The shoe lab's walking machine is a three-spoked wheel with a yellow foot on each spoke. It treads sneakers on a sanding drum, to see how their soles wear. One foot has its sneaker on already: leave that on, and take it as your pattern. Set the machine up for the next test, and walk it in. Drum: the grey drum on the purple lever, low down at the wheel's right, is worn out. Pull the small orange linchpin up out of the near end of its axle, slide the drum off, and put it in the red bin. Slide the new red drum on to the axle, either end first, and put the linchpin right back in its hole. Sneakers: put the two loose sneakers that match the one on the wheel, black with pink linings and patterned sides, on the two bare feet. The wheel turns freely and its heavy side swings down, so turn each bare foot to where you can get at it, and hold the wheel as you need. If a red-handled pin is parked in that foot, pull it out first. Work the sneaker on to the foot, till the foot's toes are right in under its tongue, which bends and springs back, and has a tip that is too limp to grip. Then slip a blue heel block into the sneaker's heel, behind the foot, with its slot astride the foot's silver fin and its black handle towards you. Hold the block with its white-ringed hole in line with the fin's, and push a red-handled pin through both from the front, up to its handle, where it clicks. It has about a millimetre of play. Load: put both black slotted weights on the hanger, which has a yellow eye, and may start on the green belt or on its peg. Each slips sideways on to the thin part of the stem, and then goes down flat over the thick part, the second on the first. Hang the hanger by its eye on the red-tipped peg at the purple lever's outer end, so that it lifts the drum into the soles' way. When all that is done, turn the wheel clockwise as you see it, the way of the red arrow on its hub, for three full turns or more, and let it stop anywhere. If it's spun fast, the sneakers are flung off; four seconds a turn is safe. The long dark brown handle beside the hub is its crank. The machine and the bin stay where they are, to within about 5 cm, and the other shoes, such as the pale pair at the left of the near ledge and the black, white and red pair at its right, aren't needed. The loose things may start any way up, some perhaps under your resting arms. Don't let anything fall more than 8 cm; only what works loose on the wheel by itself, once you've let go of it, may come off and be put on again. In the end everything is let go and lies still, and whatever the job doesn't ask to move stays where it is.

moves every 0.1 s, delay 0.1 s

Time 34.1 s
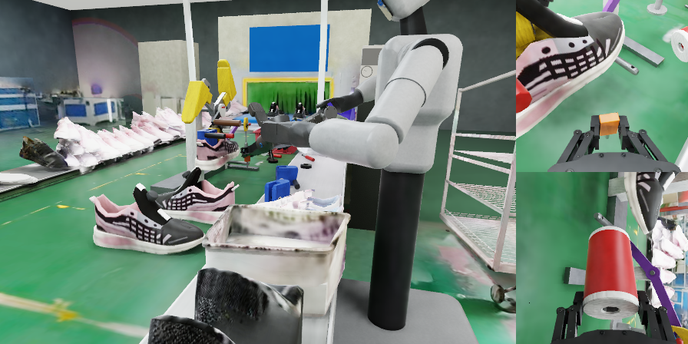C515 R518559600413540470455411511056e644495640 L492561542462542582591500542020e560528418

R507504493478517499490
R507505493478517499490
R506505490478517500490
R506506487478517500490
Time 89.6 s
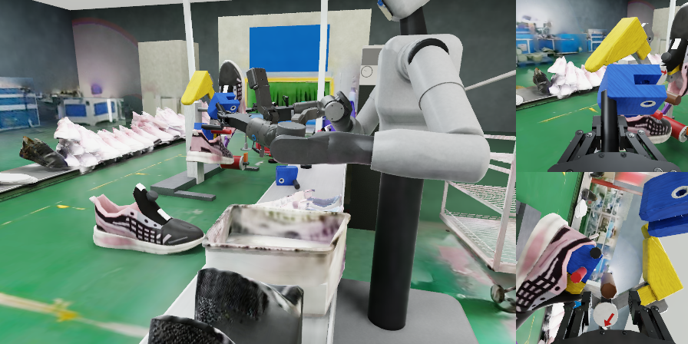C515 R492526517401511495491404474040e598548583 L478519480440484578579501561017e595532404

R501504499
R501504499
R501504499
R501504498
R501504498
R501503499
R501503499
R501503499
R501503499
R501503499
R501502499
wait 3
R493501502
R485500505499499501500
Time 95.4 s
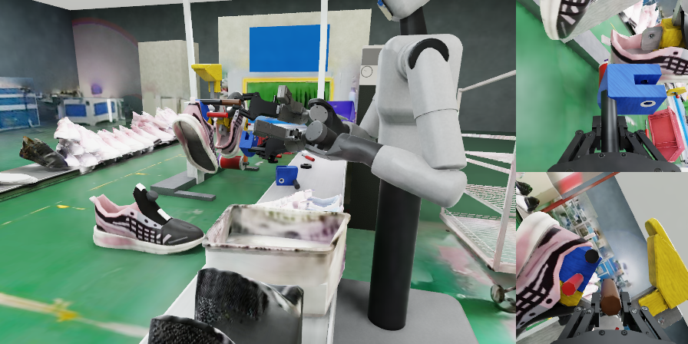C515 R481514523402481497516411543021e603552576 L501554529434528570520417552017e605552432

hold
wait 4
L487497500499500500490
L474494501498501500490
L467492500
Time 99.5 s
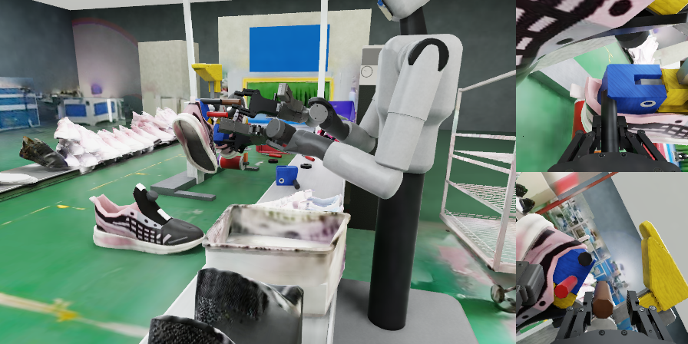C515 R481512523402479497518411543036e603552576 L475551551435524572517412544017e580555455

R499506499
R509506496
R519506492
R530506494499500499500
R536507499497500500500
R537507520493500502500e535508518
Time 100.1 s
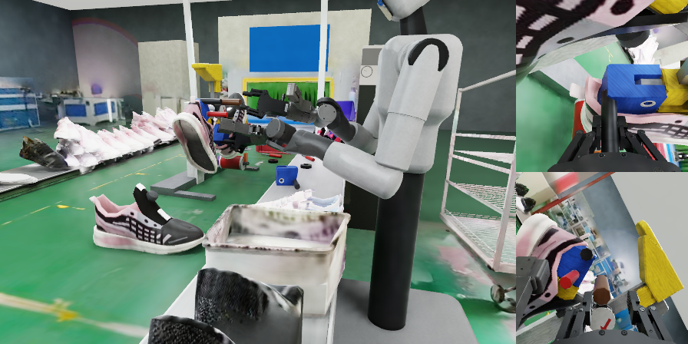C515 R490512523402478498519412544038e608553578 L475551551435524572517412544017e580555455

R535513537490501501500e546506524
R532517548489502501500
R530520547488502502500
R525528549488503501500
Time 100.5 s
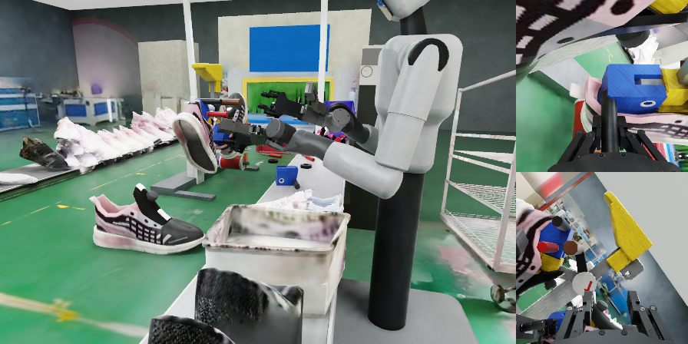C515 R504513538404472504525421556038e625555585 L475551551435524572517412544017e580555455

R522533548488502500500
R521536549488503500500
R520537549488503499500
R517540549488503498500
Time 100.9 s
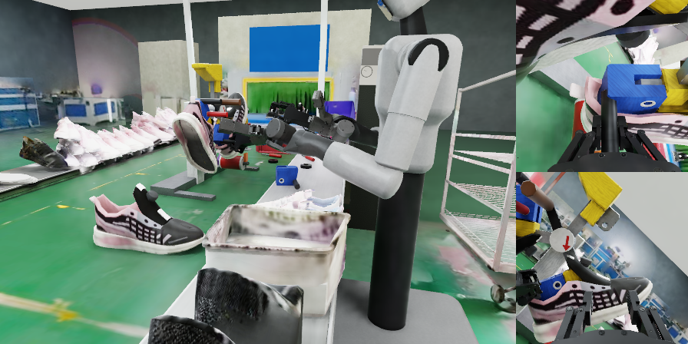C515 R513523558406469512530434569038e644553591 L475551551435524572517412544017e580555455

R516541550488503498500
R515541549487504498500
R514540549487505497500e525491498
R513539550486505496500e522492497
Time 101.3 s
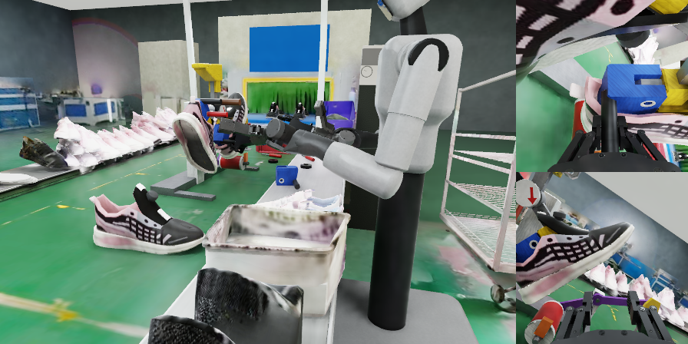C515 R519537581407473524535451580038e656548594 L475551551435524572517412544017e580555455

R514538552485505496500
R513535552485506495500
R513535552485507494500
R512531552484507494500
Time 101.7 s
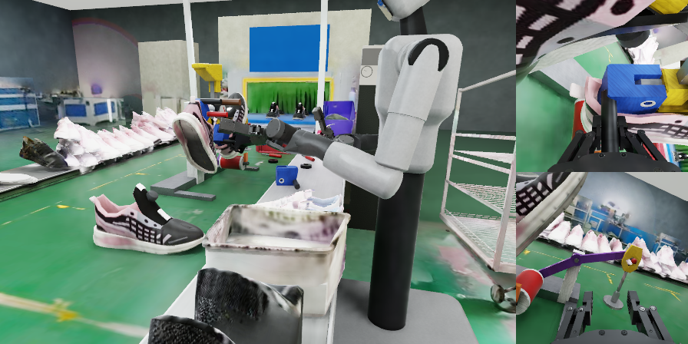C515 R523548601408483536540467585038e662546594 L475551551435524572517412544017e580555455

R512530553483508493500
R512526554483510493500e507500491
R511525554482510492500e503502490
R511523555481512491500
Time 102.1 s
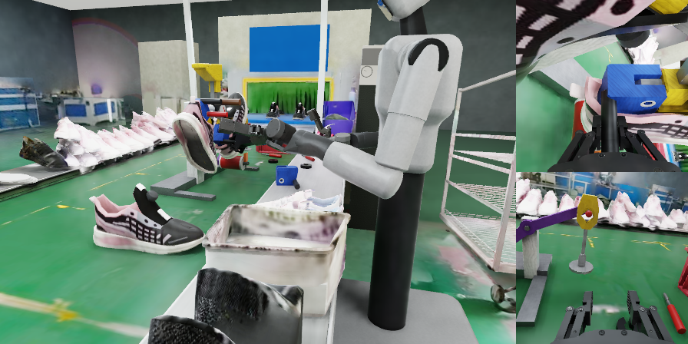C515 R527559623413502550549485586037e664545593 L475551551435524572517412544017e580555455

R510521556482513490500
R507519555482514489500
R506520555482514488500
R504519548485513489500
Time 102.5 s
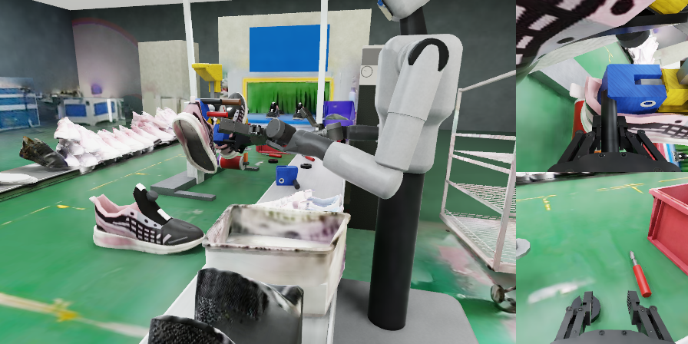C515 R531568646427531561564498577037e659548592 L475551551435524572517412544017e580555455

R503518541488511489500e463513500
R501516527490507492500e470509499
R501511519493506495500
R501508509496503497500
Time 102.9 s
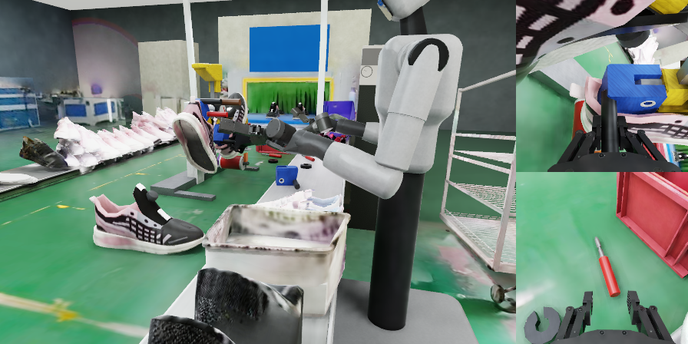C515 R532574661442550565574499567037e647552593 L475551551435524572517412544017e580555455

R499505501
R500506498
R500506498
R500505498
R500505497
R500505497
R500505498
R500505498
R500505497
R500505497
R500505498
R500505498
R498511500
R495517503499498499500
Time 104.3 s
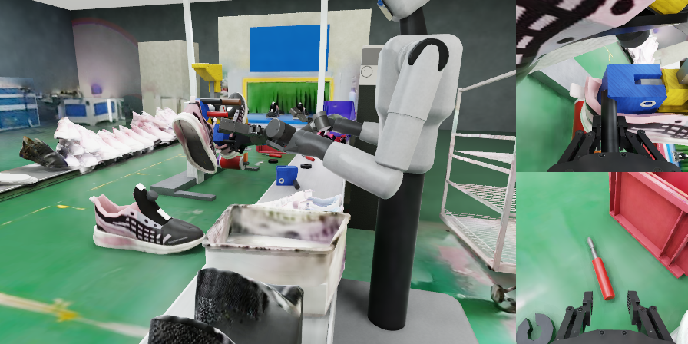C515 R532575663444552565576500565037e644552594 L475551551435524572517412544017e580555455

R492523506499497499500
R491525509499497499500
R491526509499498499500
R491525508
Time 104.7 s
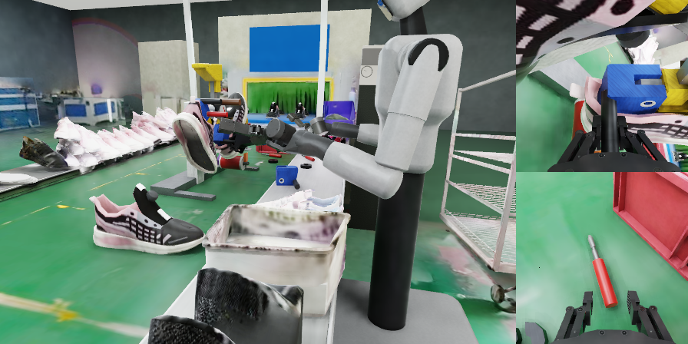C515 R528582667442552563574500567037e642552596 L475551551435524572517412544017e580555455

R493521505
R496516504
R498510501499499499462
R500506499499499499462
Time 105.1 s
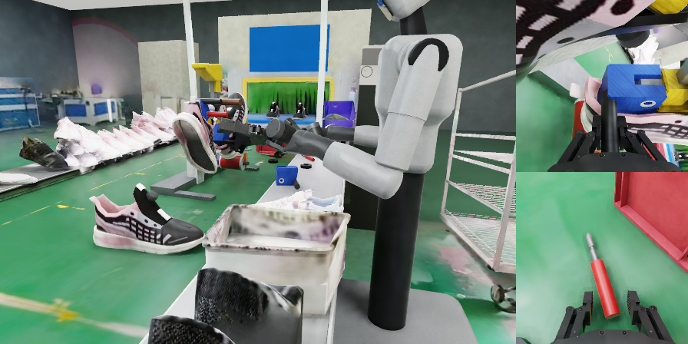C515 R526587670442552563574501567031e639551597 L475551551435524572517412544017e580555455

R500505498499498499476
R500505498499499499484
R501505498499499499485
R500505497499499499485
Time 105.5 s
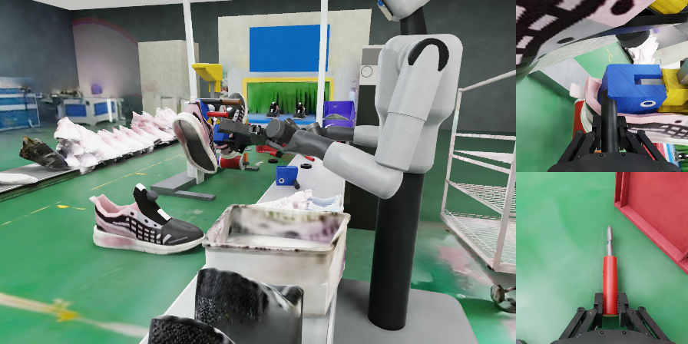C515 R525587670442552563574500567015e639551598 L475551551435524572517412544017e580555455

R501505497
R501505497
R501505497
R501505497
R501505497
R501504498
R501504498
R500504498
R500504498
R501503499
R501503499
R501503499
R501503499
R501503499
R501503499
R501503499
R501503499
R501493499
R501482499
R497469492502501501490
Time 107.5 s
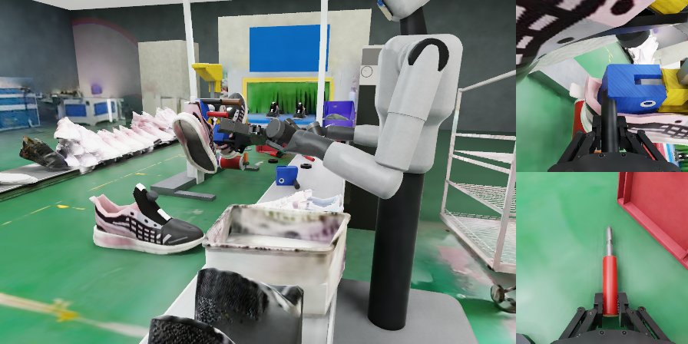C515 R526587669443554561573500568015e639551598 L475551551435524572517412544017e580555455

R493457487504502503490
R488459469505503505490
R485462457506504506490
R485469446506502508490
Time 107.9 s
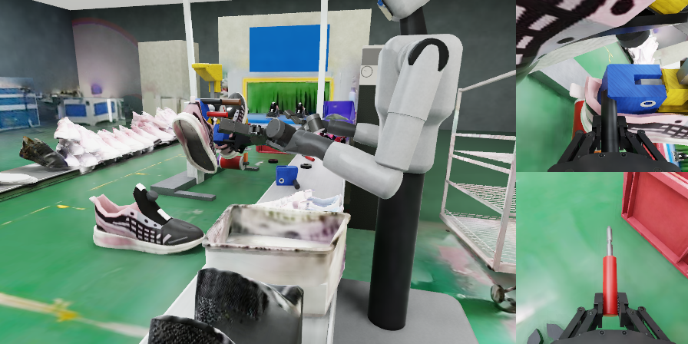C515 R524575660444550566576498565015e638553593 L475551551435524572517412544017e580555455

R488472446506502510490
R491480444506500512490e509506465
R493482442507499515490e514504468
R497488441505497517490
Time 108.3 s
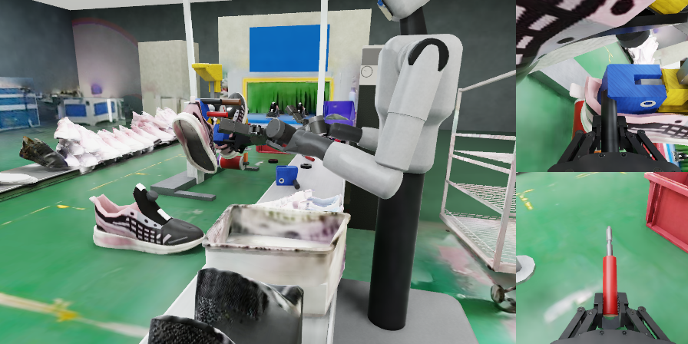C515 R521566637439536571577503564015e640556580 L475551551435524572517412544017e580555455

R498490441503495518490
R501492442501493519490
R502493442500491520490
R505495444497488520490
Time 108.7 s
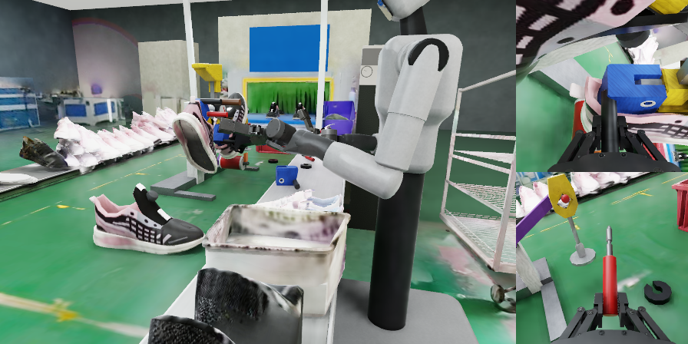C515 R520563612427515566568521570015e650555573 L475551551435524572517412544017e580555455

R505495445494485520490
R505493452491483517490e521491511
R503491455488482514490e518492514
R501485460486482511490
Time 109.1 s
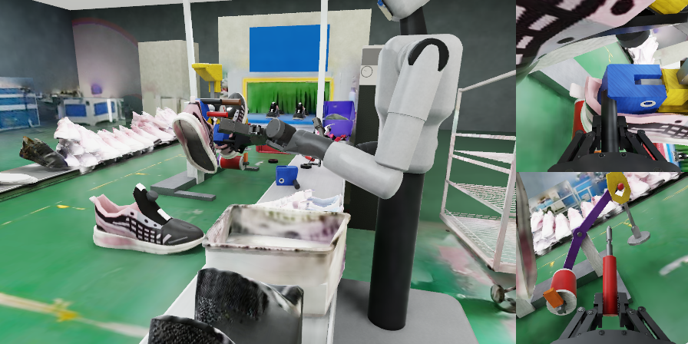C515 R522562587410500543538548579015e660551574 L475551551435524572517412544017e580555455

R499483462484481509490
R495478465483482506490
R491476465483482502490
R486470463483484499490
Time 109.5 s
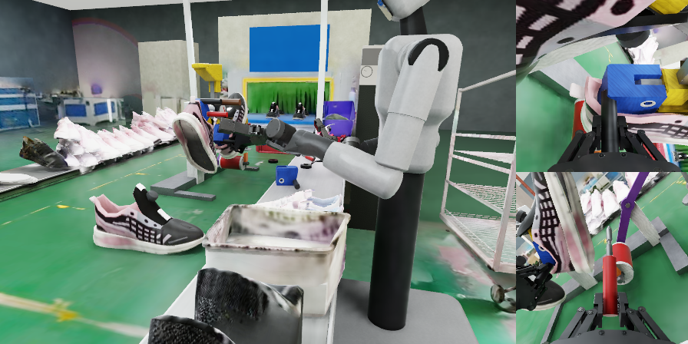C515 R521559572402504519517568572015e663549579 L475551551435524572517412544017e580555455

R482467464484486496490e487507496
R477463461485488493490e474514484
R473462463487491490490
R469463469490493491490
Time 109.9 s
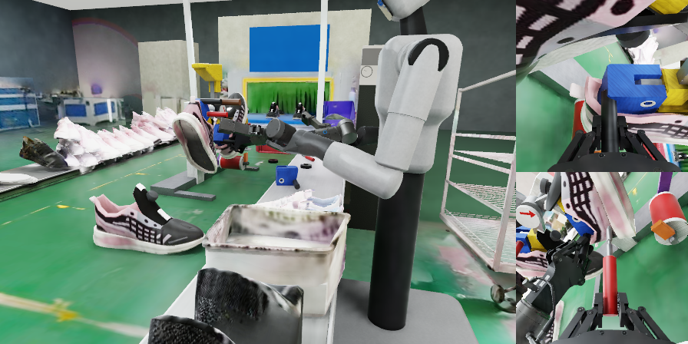C515 R515552554402520496514581557015e656552577 L475551551435524572517412544017e580555455

R468466476491494493490
R470476492495498498490
R472485507e466504510
R480494512e476501518
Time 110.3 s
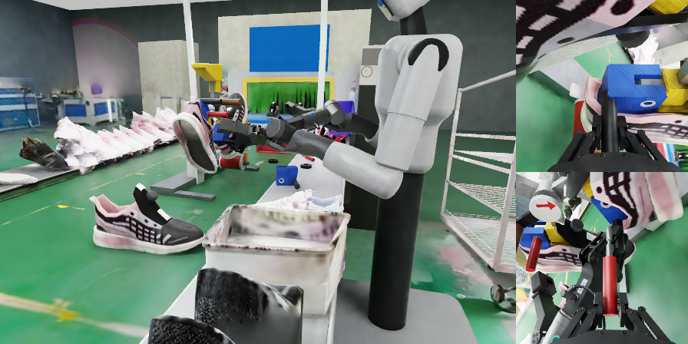C515 R504543544405528485518585549015e639557571 L475551551435524572517412544017e580555455

R486493510
R492493506
R496494505
R498494505
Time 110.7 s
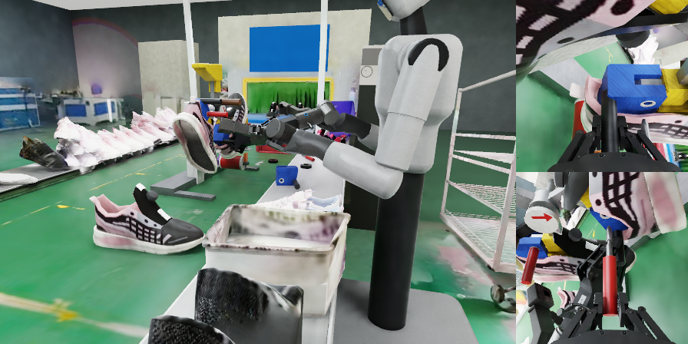C515 R499543546405529486518585549015e634557575 L475551551435524572517412544017e580555455

R498494505
R498494505
R498494505
R498494505
R498494505
R499496503
R499498502
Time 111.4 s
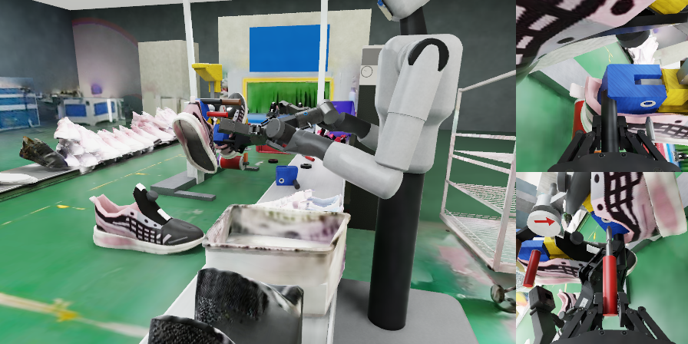C515 R499542547405528486518585549015e633557575 L475551551435524572517412544017e580555455

R500498501
R500498501
R500498501
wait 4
R496500502500498499490
R493500503500496498490 L500501499
R491501506500497499490
